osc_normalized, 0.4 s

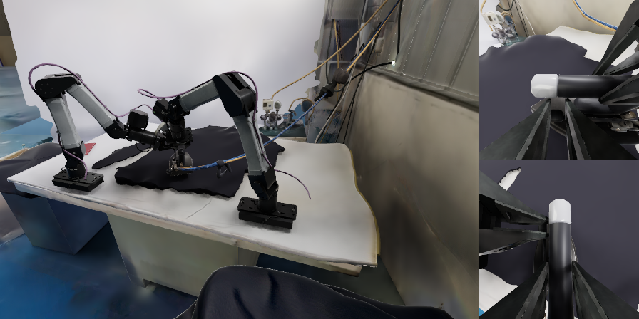R 188 10 143, 47 25 -84, 47 -88 0, 31. L 228 63 128, 46 -79 -41, -86 -51 1, 18. Camera -651 -476 595, 85 23 -48, 26 -97 0

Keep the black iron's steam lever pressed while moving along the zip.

[0.096, 0.010, 0.001, -0.005, 0.005, -0.007, 1.00, 0.094, 0.004, 0.003, 0.000, 0.000, 0.000, 0.59]
